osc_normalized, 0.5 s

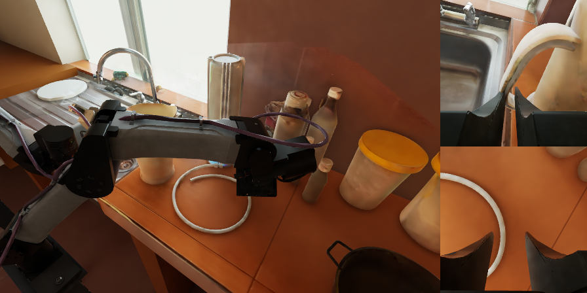R 393 -577 53, 60 22 -77, 45 -89 10, 42. L 326 -196 76, 100 1 -5, 2 -97 24, 11. Camera 28 -679 501, 66 39 -64, 53 -84 4

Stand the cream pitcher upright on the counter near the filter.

[0.000, 0.000, 0.000, 0.000, 0.000, 0.000, 0.03, -0.001, 0.005, -0.071, -0.006, 0.000, 0.011, 1.00]
